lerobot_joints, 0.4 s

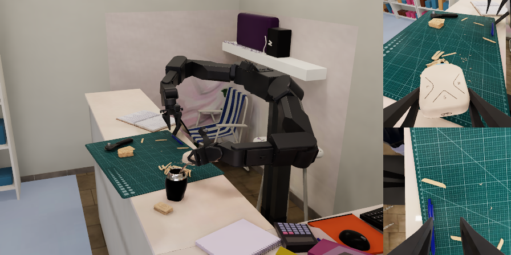R joints -92 36 101 -91 -83 36 57, 439 -85 96, 0 35 -94, 100 3 1, 36. L joints 42 -61 -40 77 70 -59 -28, 464 295 105, 37 -82 -43, -91 -41 -1, 61. Camera 982 1689 772, -32 -88 -34, -94 34 0
{"right_j1.pos": -92.1, "right_j2.pos": 35.8, "right_j3.pos": 101.0, "right_j4.pos": -91.3, "right_j5.pos": -83.4, "right_j6.pos": 35.8, "right_j7.pos": 56.6, "right_grip.pos": 36, "left_j1.pos": 42.4, "left_j2.pos": -60.6, "left_j3.pos": -39.5, "left_j4.pos": 77.2, "left_j5.pos": 69.7, "left_j6.pos": -59.4, "left_j7.pos": -28.2, "left_grip.pos": 61}

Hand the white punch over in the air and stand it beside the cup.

{"right_j1.pos": -93.5, "right_j2.pos": 33.5, "right_j3.pos": 104.1, "right_j4.pos": -94.4, "right_j5.pos": -83.8, "right_j6.pos": 31.9, "right_j7.pos": 62.9, "right_grip.pos": 36, "left_j1.pos": 39.2, "left_j2.pos": -64.1, "left_j3.pos": -37.2, "left_j4.pos": 72.6, "left_j5.pos": 67.0, "left_j6.pos": -62.3, "left_j7.pos": -23.0, "left_grip.pos": 51}
